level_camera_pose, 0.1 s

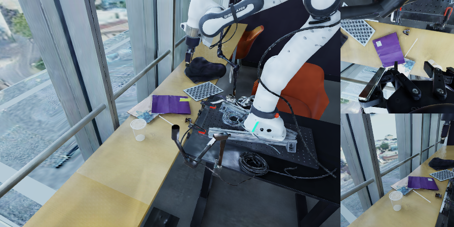R 106 482 1076, -8 99 14, -27 12 -95, 66. Camera 935, 0 62 78, 100 0 0
R526620519492599514473512405066

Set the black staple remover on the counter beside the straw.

R526642520494599509467507406066
